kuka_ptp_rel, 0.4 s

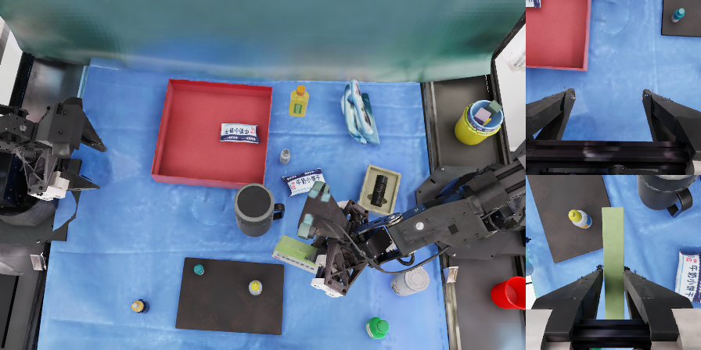R joints 26 -10 33 -19 44 59, -125 -120 173, 4 49 -87, 94 -32 -14, 16. L joints 1 -54 49 -1 62 2, 1 261 236, 1 -52 -85, -100 1 -2, 64. Camera -272 -29 942, 35 0 -94, 3 -100 1

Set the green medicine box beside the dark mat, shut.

R: PTP_REL {A1 -3.26, A2 7.36, A3 3.28, A4 -1.84, A5 -5.53, A6 -6.16}
R: GRIP(8.1)
L: GRIP(65.4)
